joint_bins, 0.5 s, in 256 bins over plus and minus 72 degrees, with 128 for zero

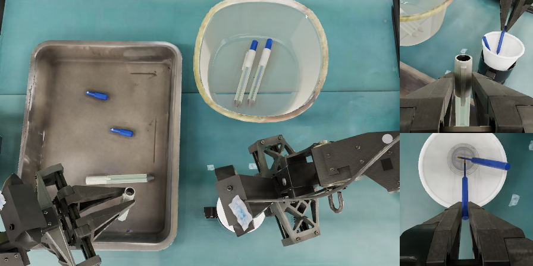R joints 11 -1 29 2 47 -8, -78 -105 112, -8 23 -97, 95 31 0, 5. L joints -44 -4 49 90 62 -138, -85 105 178, 41 -85 -34, -88 -46 11, 14. Camera -157 -4 812, 26 0 -97, 1 -100 0

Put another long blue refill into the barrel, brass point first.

128 114 113 127 157 129 0 128 128 128 128 128 128 0
